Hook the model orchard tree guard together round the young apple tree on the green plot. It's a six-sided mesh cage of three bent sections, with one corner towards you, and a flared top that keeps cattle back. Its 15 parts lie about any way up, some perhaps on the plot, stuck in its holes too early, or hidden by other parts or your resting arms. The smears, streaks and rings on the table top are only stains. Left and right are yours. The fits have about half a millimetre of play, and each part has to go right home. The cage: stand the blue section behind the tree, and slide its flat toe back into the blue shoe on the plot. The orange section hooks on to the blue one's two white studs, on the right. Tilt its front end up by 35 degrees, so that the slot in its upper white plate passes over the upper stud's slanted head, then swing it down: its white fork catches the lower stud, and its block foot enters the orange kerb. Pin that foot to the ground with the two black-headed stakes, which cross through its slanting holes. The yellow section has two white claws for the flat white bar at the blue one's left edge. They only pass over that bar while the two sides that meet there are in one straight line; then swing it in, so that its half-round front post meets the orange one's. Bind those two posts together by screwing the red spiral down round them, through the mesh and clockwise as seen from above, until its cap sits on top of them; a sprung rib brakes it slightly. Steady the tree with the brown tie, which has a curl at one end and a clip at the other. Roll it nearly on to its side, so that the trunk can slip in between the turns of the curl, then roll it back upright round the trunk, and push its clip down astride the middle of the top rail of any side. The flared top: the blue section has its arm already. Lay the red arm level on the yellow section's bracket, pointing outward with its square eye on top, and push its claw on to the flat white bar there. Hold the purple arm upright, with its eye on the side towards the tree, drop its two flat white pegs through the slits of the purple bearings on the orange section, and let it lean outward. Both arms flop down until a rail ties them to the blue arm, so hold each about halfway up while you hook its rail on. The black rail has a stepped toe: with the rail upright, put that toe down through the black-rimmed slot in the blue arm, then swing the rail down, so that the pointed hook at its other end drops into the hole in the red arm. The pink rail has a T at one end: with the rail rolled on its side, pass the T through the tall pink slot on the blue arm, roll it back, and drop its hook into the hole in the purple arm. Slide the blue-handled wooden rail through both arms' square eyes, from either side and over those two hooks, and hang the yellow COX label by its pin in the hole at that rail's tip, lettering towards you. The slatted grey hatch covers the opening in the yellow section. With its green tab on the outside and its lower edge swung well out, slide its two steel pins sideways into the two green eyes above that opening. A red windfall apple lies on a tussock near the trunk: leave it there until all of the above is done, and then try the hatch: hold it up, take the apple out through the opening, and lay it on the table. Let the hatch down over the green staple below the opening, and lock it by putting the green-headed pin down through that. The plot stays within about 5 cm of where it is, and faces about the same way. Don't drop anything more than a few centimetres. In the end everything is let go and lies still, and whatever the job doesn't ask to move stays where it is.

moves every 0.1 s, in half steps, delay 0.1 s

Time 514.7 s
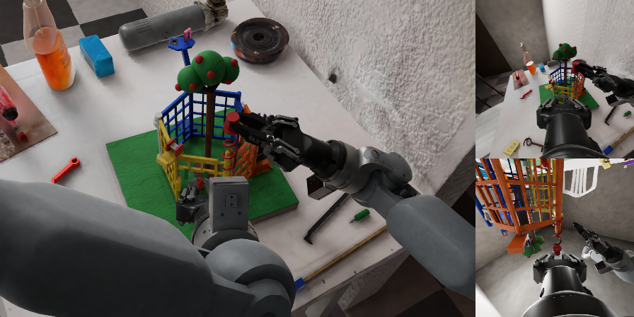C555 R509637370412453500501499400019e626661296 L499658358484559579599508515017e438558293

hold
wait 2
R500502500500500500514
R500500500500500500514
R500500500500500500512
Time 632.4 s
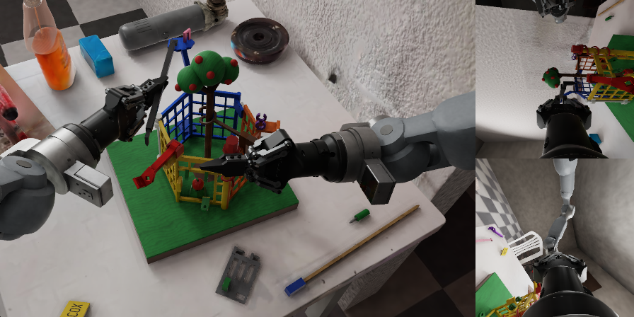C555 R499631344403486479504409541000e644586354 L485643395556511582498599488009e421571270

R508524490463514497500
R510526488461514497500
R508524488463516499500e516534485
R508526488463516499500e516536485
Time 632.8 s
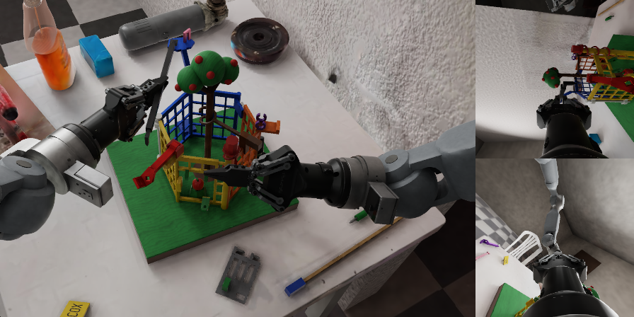C555 R501637344401484497511425565000e646592352 L485643395556511582498599488009e421571270

R504524491463516497500
R499522496465516496500
R494520499465516498500
R488522502465516498500
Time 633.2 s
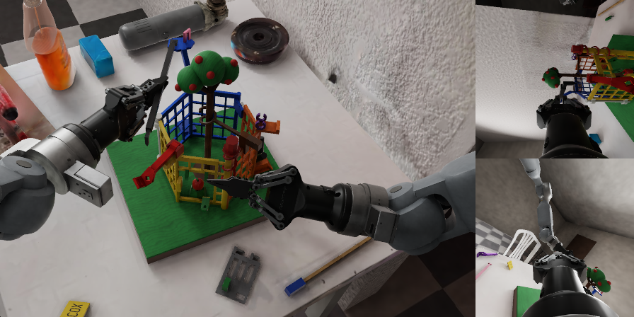C555 R501642346402488515519443580000e646597350 L485643395556511582498599488009e421571270

R483520505465518496500
R481520508467518496500e491534496
R479518506467518496500e489536496
R479522508467518496500 Le503492508
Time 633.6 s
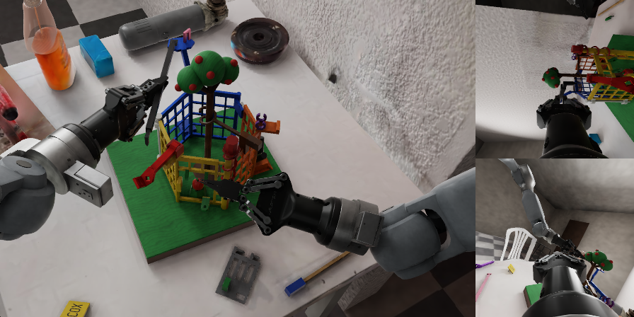C555 R498647350405496530529461587000e643602351 L485643395556511582498599488009e421570271

R477518506467518496500 Le503492508
R479520508466520494500 L500504500
R477516508468520494500
R477516506468518494500
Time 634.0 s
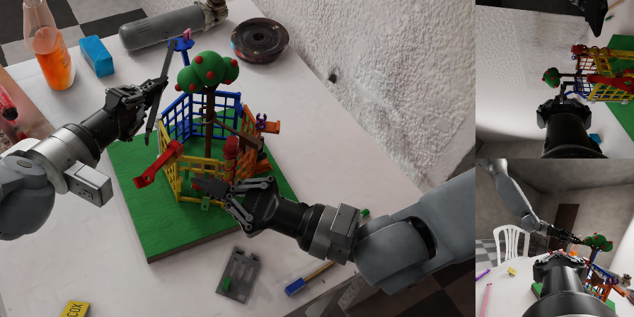C555 R494653354412512545543482589000e638608351 L485643395556511582498599488009e421570271

R484506501483510497500e487522496
R486504501485508497500e489524496
R489514506480512493500
R484506503483512495500
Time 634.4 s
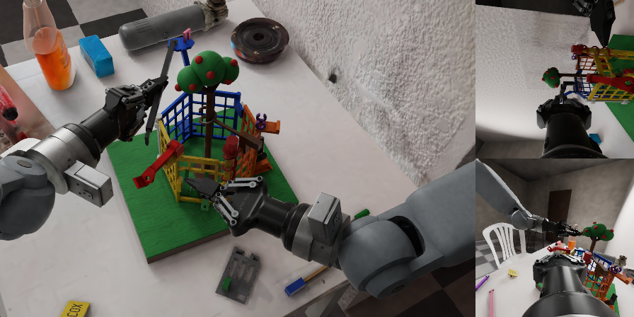C555 R492656356417522551550492586000e634611352 L485643395556511582498599488009e421570271

R487502498489506498500
R489502498492504499500
R494506501489506498500
R492506501489506496500
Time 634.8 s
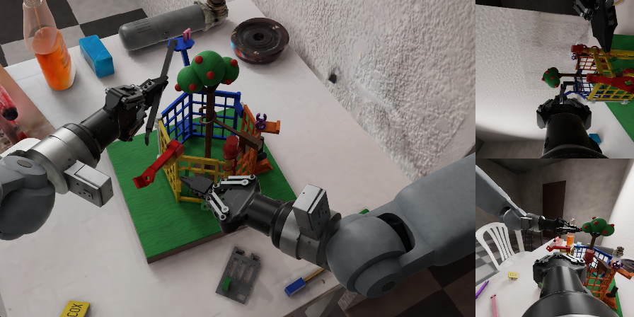C555 R491657357419527553554496584000e631613353 L485643395556511582498599488009e421570271

R490506502491506496500
R490504500491506498500
R490504502491506498500
R494502501494504499500
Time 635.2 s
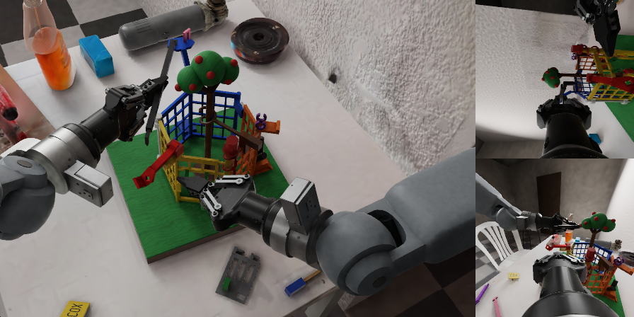C555 R489658358423533555558500581000e628614353 L485643395556511582498599488009e421570271

R496498499e499510496
hold
hold
hold
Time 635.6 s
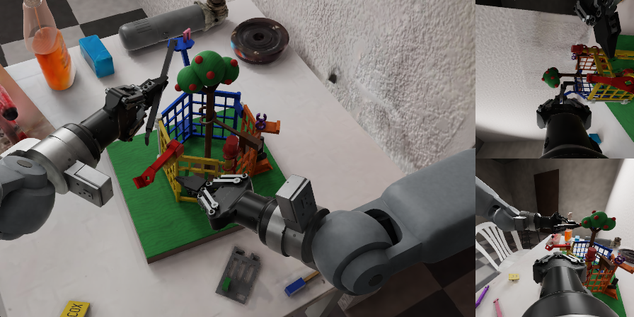C555 R489658358423533555558501581000e627615353 L485643395556511582498599488009e421570271

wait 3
R486508511
R471514522
R463518529
R461516530
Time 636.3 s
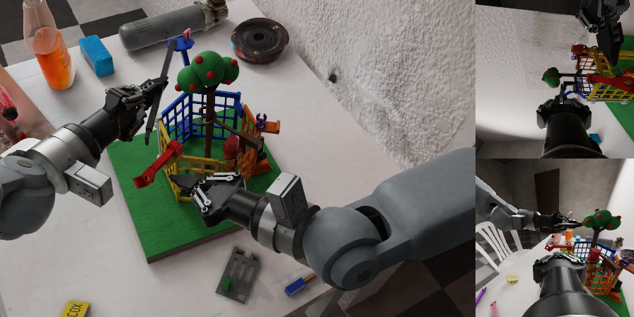C555 R484661361423533554558501581000e624616353 L485643395556511582498599488009e421570271

R477508519
R488496510
R491488506
R491480504
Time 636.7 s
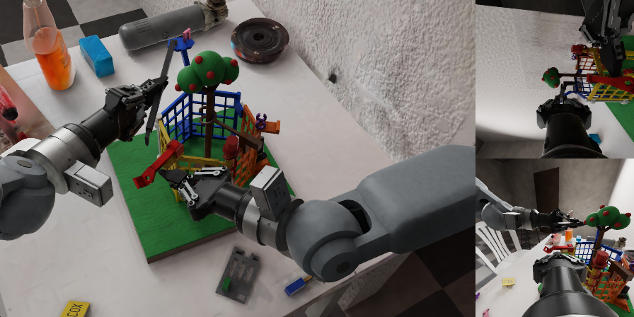C555 R481661364423533555558501581000e622617354 L485643395556511582498599488009e421570271

R494476501e500504498
R498474500e504504497
R500476500
R502478502
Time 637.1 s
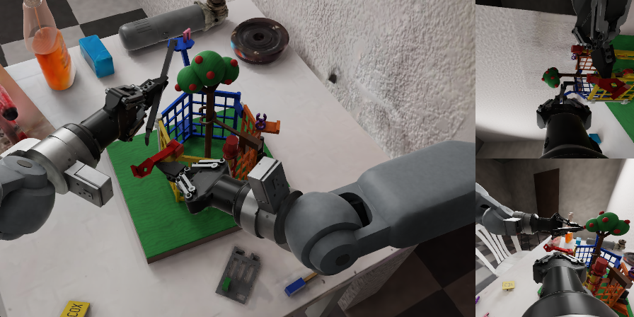C555 R481658364423534555558501581000e623616354 L485643395556511582498599488009e421570271

R503474506
R504474509
R503476508
R503484504
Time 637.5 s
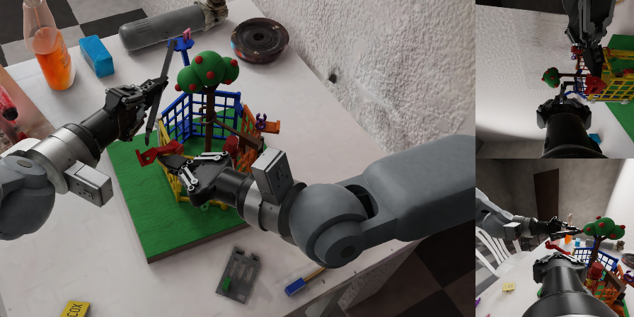C555 R482654365423533555558501581000e624615354 L485643395556511582498599488009e421570271

R500492500
R500496498
R498496498
R498496498
R498496500
R498496500
R498496500
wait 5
R500500498 L502504500504500499492
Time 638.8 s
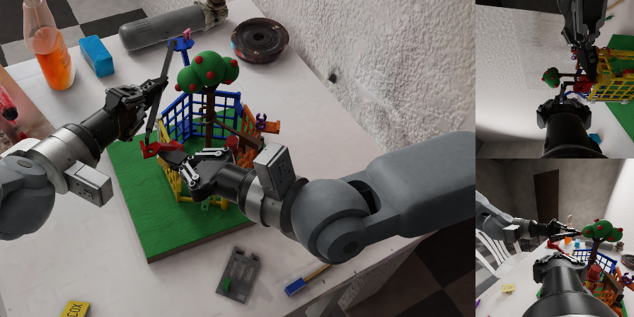C555 R482653366423533555558501581000e624614354 L485643395556511582498599488009e421570272

R500502498 L505506503510498500492
L503506504508498501492
hold
hold
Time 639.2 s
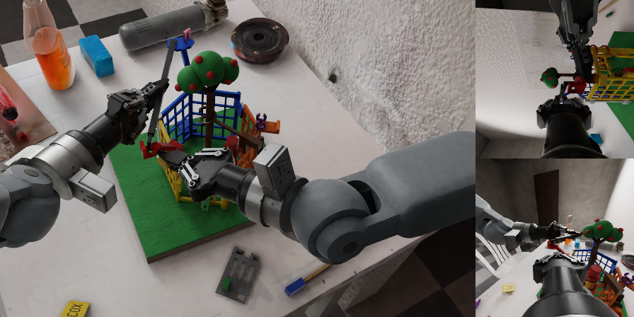C555 R482653366423533555558501581000e624614354 L485644395555508583499600492009e422572273

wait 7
L502498500
L500498498
L500498498504500499492
L500500498
hold
L500500500
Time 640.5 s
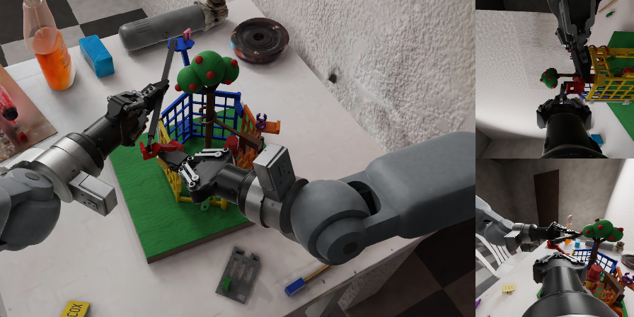C555 R482653365423533555558501581000e624614354 L485645395555506583499600493009e422573273

L500500500504500501492e506496513
L500502500e507496515
L500502500504500501492
hold
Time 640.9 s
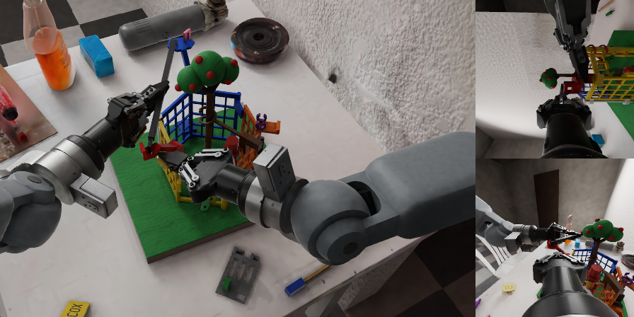C555 R482653365423533555558501581000e624614354 L485645395555505583499600495009e423573275

L500502500506500499492
L500502500
L500500500500500500492
L500500500
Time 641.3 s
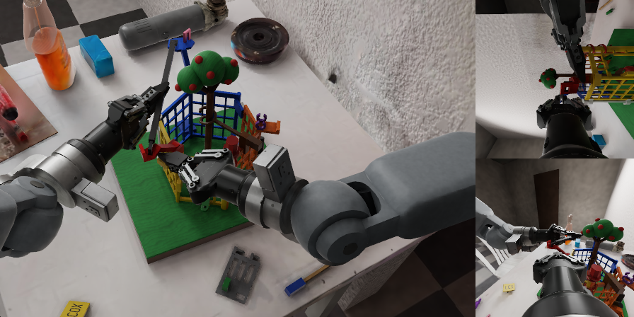C555 R482654365423533555558501581000e624614354 L485646395555503584499600497009e423574275

hold
hold
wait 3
L500500498502500500514
L500500498502500500511
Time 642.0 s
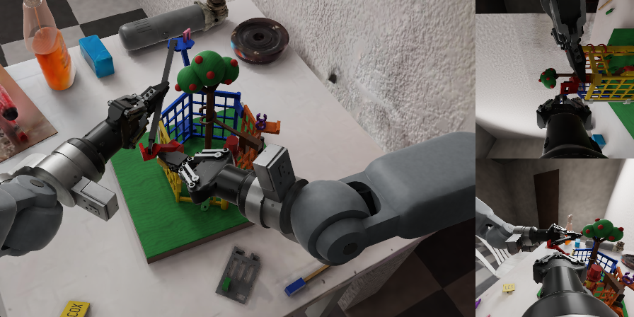C555 R482653365423533555558501581000e624614354 L485646395555503583499600497010e423574275

L500496500502500500509
L499486506
L499486506
L499486506
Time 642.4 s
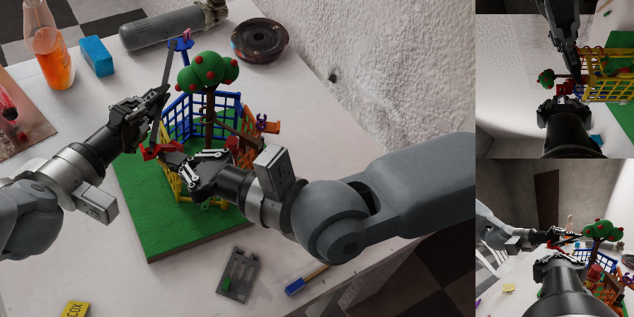C555 R482653365423533555558501581000e624614354 L486648394555504583499600496019e423574275

L499486506
L499486506
L497488505
L498492502
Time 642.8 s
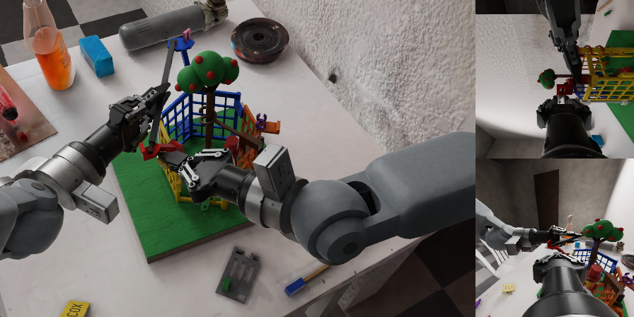C555 R482653365423533555558501581000e624614354 L486647394555503583499600497019e423574275

L498494502
L498496502
L498496502
L500496500
L500496500
L500496500
L500496500
L500496500
L500496500
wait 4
R497504496 L486498480
R497508494 L472498460
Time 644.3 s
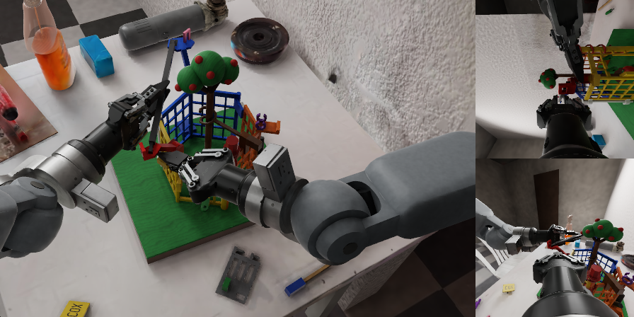C555 R482653366423533555558501581000e624614354 L485645393555502583499600498019e422574273

R515502481 L465510452495494495500
R533494469 L469516451490490492500
R541486460 L474526456485482486500
R541486460 L475532462483476483500
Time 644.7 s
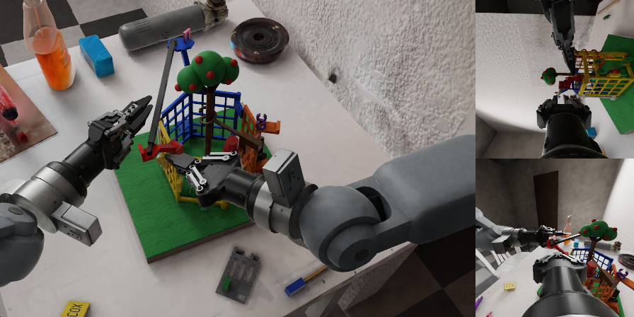C555 R488651361423532556559501581000e628614353 L476648384546504589507599492019e418574264

R525494471 L483540461480474481500
R509502484e509512492 L480544459478474480500e491504475
R501504492e501512494 L484542458480474479500e494502479
R499502494 L482536459480474481500
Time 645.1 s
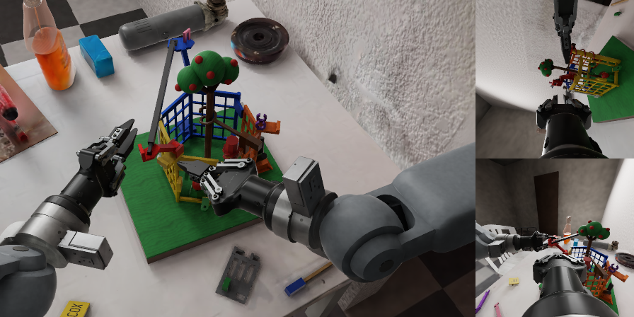C555 R490650359423533555559501581000e631614352 L471655378531511594521596482019e416575259

R499502494 L491534463480474481500
R499502494 L500534467480472481500
R499502492 L511528472480474481500
R499502492 L513526471480474481500
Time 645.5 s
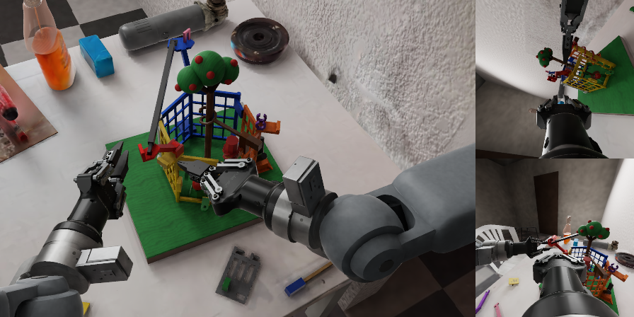C555 R490650359423533555559501581000e631614352 L469662371511523597540588475019e416576256

R499502494 L513524471481474483500e505500517
R499502494 L515526469481474483500e507498525
R499502494 L517526468479476484500
R499502494 L516528466479476484500
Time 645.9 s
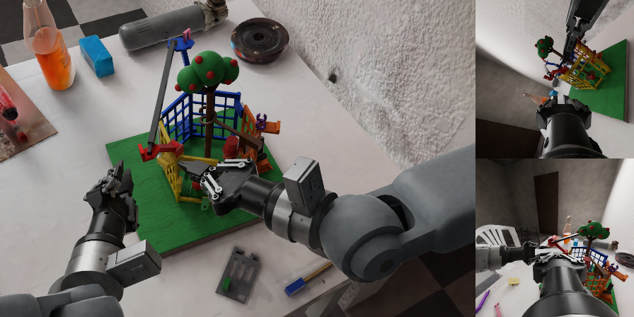C555 R490650359423533555559501581000e631614352 L469666366496535594553580473019e416577259

R499502494 L515528463481474483500
R499502494 L515530461481474483500e510502533
R499502496 L513530459479476484500e511492537
L509526460479476484500
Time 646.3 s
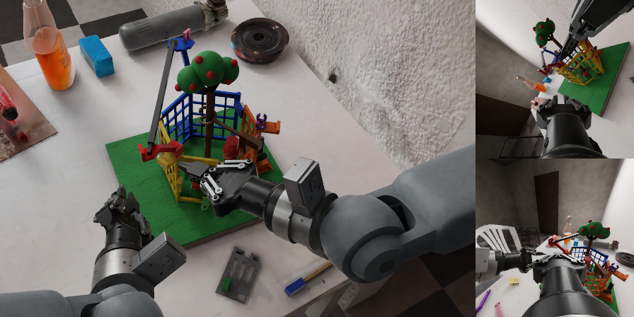C555 R490650359423533555558501581000e631614352 L470673358483549585568569474019e417579262

L498522458479476484500
L494518456479476484500e504482511
L484514456479474484500e504472509
L486510460481476485500
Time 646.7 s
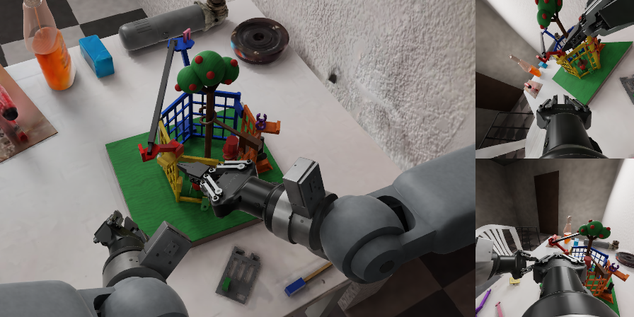C555 R490651359423533555558501581000e631614352 L467677349475565572580556478019e417577263

L481514455481474485500
L479514453479474484500
L479514451479476484500e494476479
L479514451479476484500e496474476
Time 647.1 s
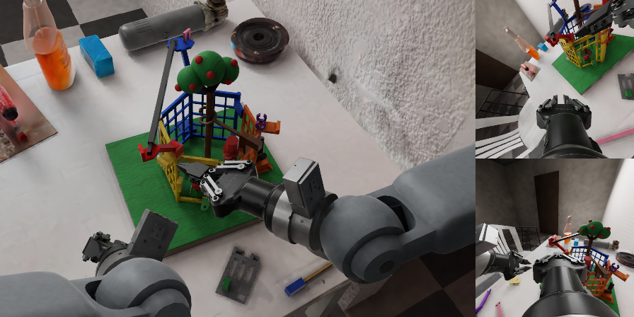C555 R490651359423533555558501581000e631615352 L462681338471580553590542488019e416573259

L478518445479476484500
L478518445478474482500
L476520446478474482500
L476518447481474483500
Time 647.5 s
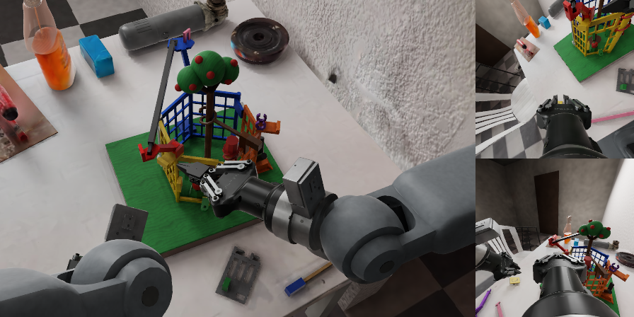C555 R490651359423533555558501581000e631615352 L458685325474590534596528499019e415570252

L481520440481474483500
L489518439478474482500e497484472
L497516438478474482500e498482480
L499514439481476483500
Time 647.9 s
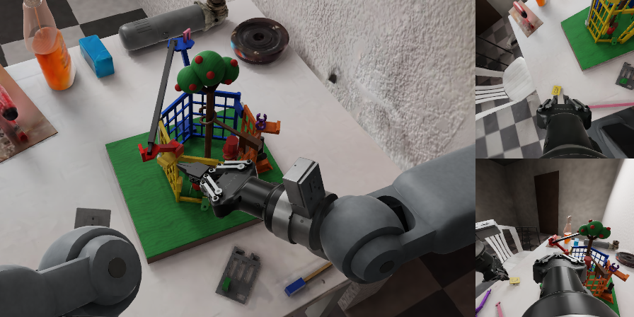C555 R490651359423533555558501581000e631615352 L457688314480596518598518512019e414569246

L506518432478474482500
L506518432478474482500
L501514441481476485500
L500514447485480486500e500494478
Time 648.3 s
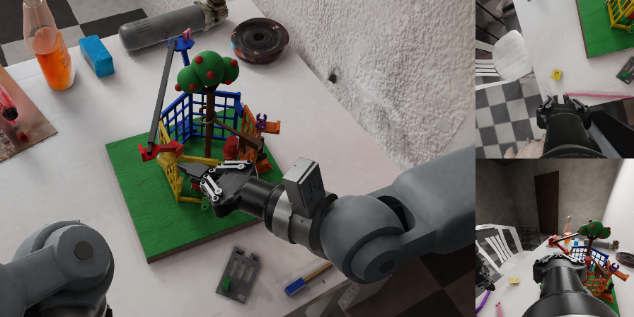C555 R490651359423533555558501581000e631615352 L458691299493600499595507529019e413569240

L501510459488484488500e501492484
L502506475493490493500
L501506482495492495500
L502506477493492495500
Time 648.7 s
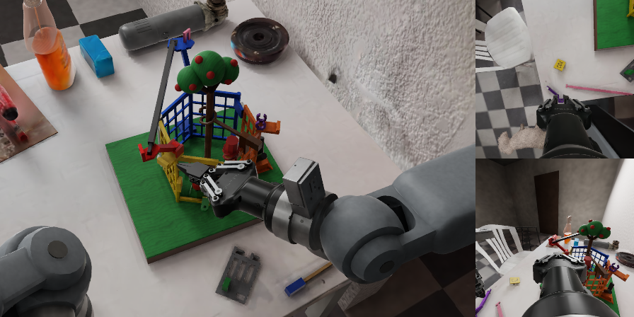C555 R490651359423533555558501581000e631615352 L459693293498600493593504535019e413569236

L502506477493492495500
L499506482495492495500
L499506484495494495500
L500504488495494497500e501488504
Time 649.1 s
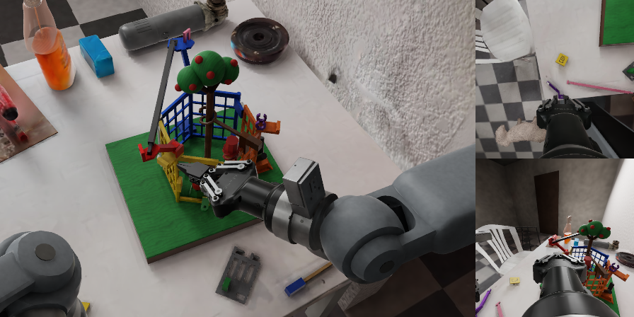C555 R490651359423533555558501581000e631615352 L459694290501599490592503539019e413569235

L502504487495494497500e501486506
L500504490495496497500
L502504487497496496500
L501502494
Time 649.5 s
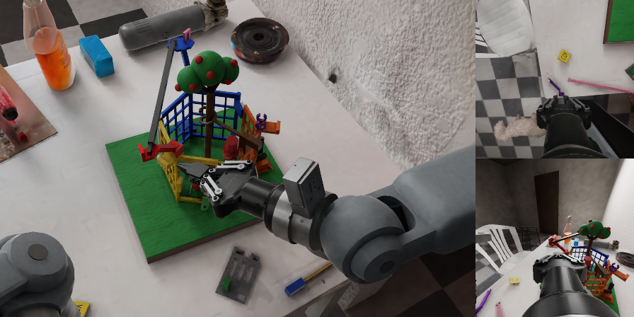C555 R490651359423533555558501581000e631615352 L459694288504599487591502542019e413568235

L501502496
Le501492508
Le501492508
hold
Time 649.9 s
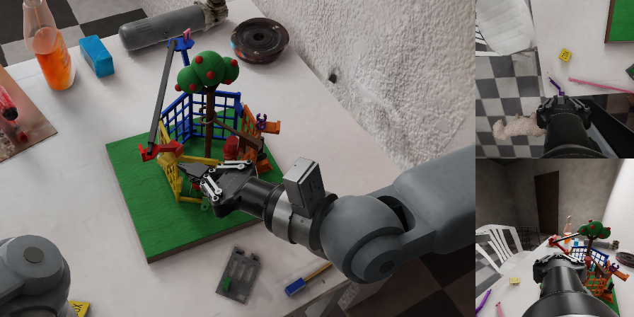C555 R490651359423533555558501581000e631615352 L459694287504599487591502542019e413567235

hold
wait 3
L503520495
L503538493
L502538487496500501500
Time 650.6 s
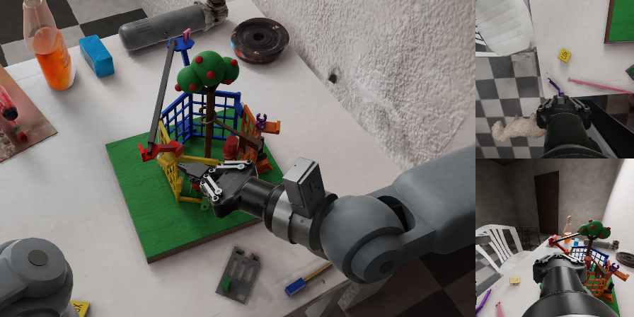C555 R490651359423533555558501581000e631615352 L460698287505599488591501542019e414567237

L501532492e502502532
L499528494
L499524492
L499516494
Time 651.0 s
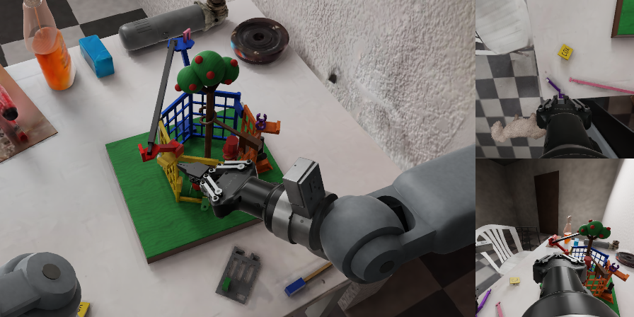C555 R490651359423533555558501581000e631615352 L460703286504599487591502542019e414568241

L499514496
L499514496
L499514496
L499514496e501498516
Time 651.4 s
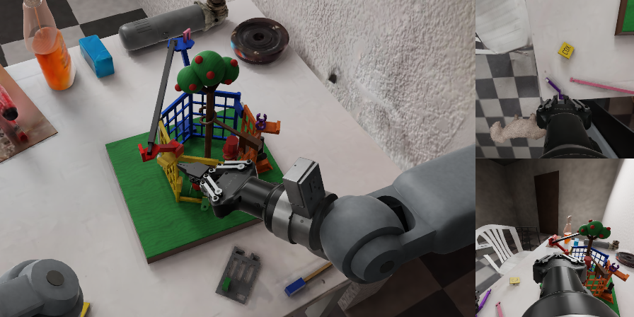C555 R490651359423533555558501581000e631615352 L461706285504599487591502542019e414569243

L498512498e503496516
L496508499
L496506501
L500504498500500500481
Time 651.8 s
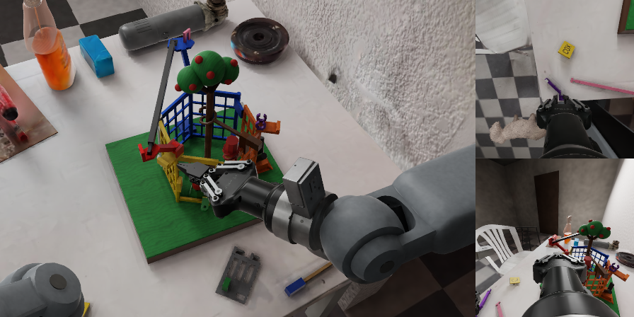C555 R490651359423533555558501581000e631615352 L460707285504599487591502542019e414569245

L500502498500500500481
L500502498498500500489
hold
hold
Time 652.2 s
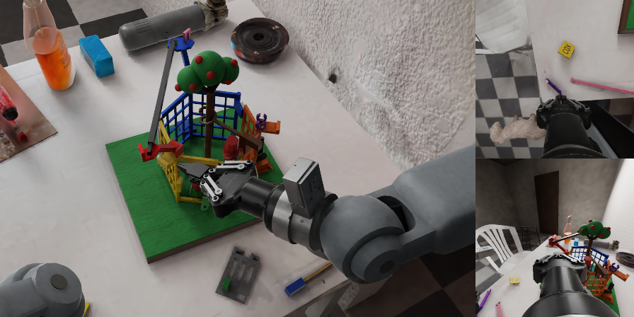C555 R490651359423533555558501581000e631614352 L460707285504599486591502542005e414569245

L499502496
L499502496
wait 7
R529496505505496493500 L499480496
R559492509508492488500 L497460496
R570486516508492488500 L502452502
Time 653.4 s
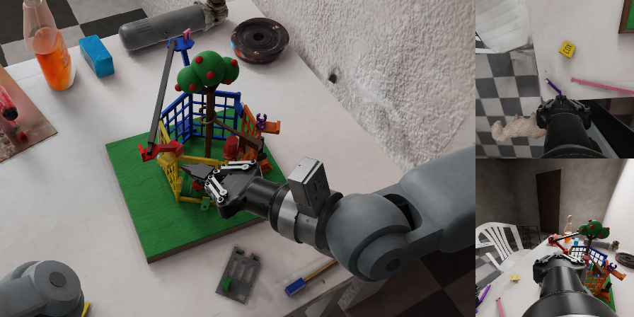C555 R497650359423536552555496584000e639609350 L460703285504599486591503542005e414568240

R570486514508490488500 L502456510507498493496
R572484513508490488500e590456457 L499456518512494486496
R570486516508492488500e585462452 L494460521514490485496
R570484516508492488500 L495466525513490483496
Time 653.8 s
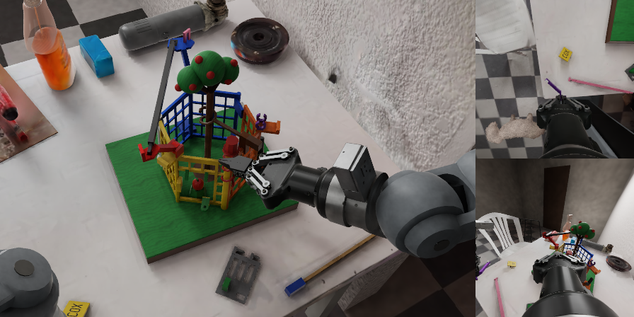C555 R509648361422539549548488587000e654601344 L459695288511599492589494546005e414568228

R572484517510490488500 L497470525515490481496e508520423
R570484517510492488500 L489474528515488483496e511524427
R570488517508492488500 L489474527515488483496
R570486516508490488500 L489474528517488483496
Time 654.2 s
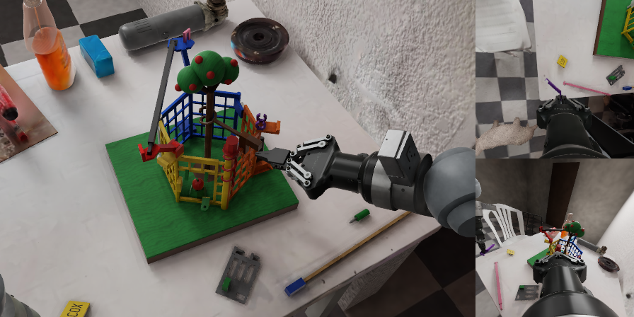C555 R522646363422544544539479590000e668591332 L458689293525597503583477550005e416570215

R573486519510492488500 L489474528515488483496
R570486517510492488500 L488472525515488483496
R572488517508492486500 L484472525516488485496e510440498
R571486519508494488500 L490474524514488485496e510440508
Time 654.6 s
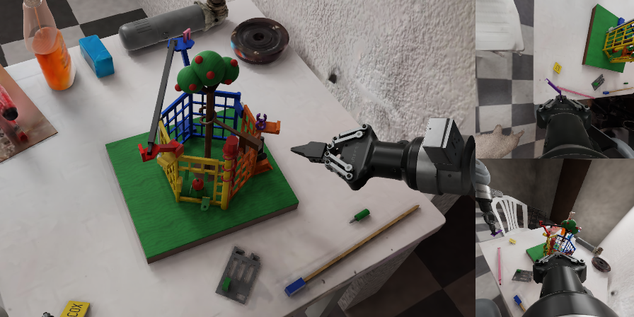C555 R538644365423549540529470591000e680582315 L458682300538591519574458553005e418563210

R571482521510492490500 L499476529514488485496
R573484519510492488500 L512476532514488485496
R572484525510494488500 L518474533514488485496e504472511
R537504526500502500500 L530472541515486483496e503472516
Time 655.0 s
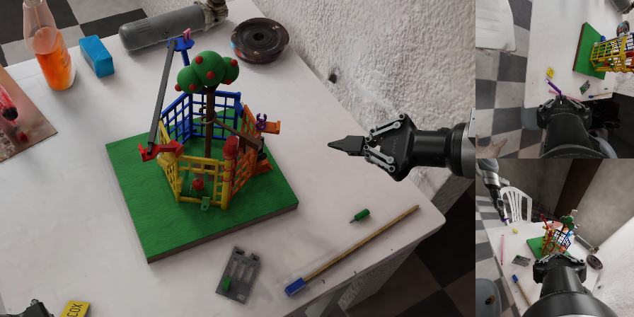C555 R551642368424553538521464591000e684579305 L460677308545583532563445555005e419558211

R508524531490512510500 L542474541515486483496
R495536519486512511500 L545476534513488483496
R493538518486512511500 L548472538513488483496
R493540520484514513500 L549470546515486483496e496514499
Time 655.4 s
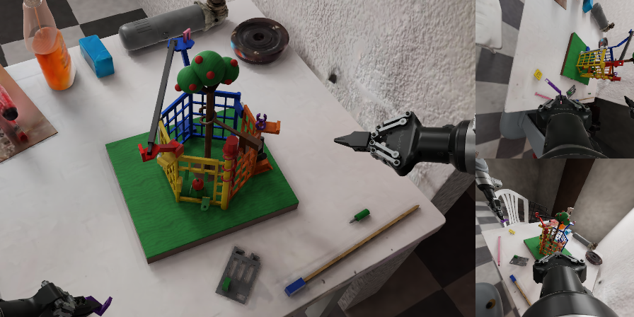C555 R550647371423550540530474592000e684579305 L466672315549576543552435555005e419557212

R495540517484512513500 L550470542515488483496e496516501
R495540517486512511500 L550472538513488483496
R496540521484514511500 L553470543515486483496
R495538517486512511500 L550470542515488483496
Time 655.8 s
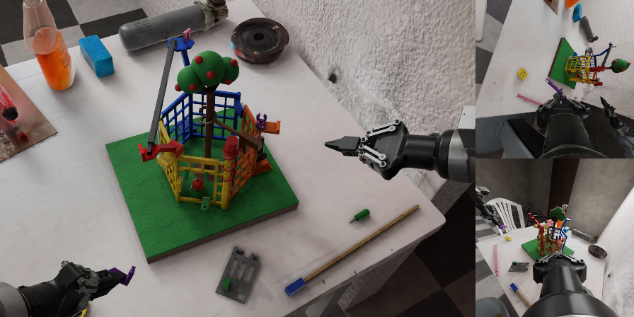C555 R548655375422547541541488591000e682581312 L475666324552564556539424552005e418563210

R495540519486512511500 L552470541513488481496
R493542520484512513500 L551468545513486481496
R495538519486512511500 L550470540513486483496
R497540519486512511500e489530518 L550466540513486483496
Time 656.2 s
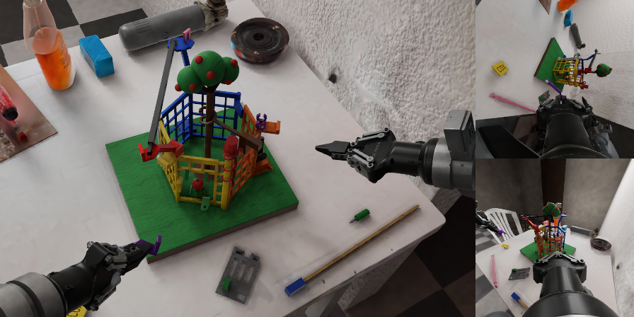C555 R546663378421544543549503587000e679585318 L485660334552551568522414547005e419581205

R493540520486514513500e487534517 L553464543513486481496
R496540521486514513500 L549462544513486483496
R493538520486512511500 L543456543511484484496
R494538521486512513500 L542452541511484482496
